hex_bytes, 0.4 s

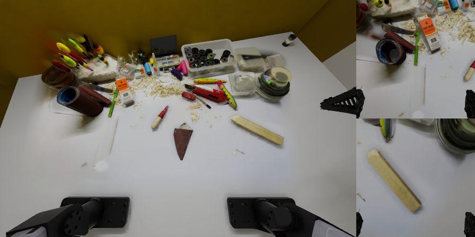R 354 186 114, -12 96 26, 93 2 36, 94. L -292 78 118, 0 88 48, 100 0 0, 94. Camera 396, 0 94 34, 100 0 0

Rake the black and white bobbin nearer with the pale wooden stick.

5DE874A199848A6574000800800800800800800000
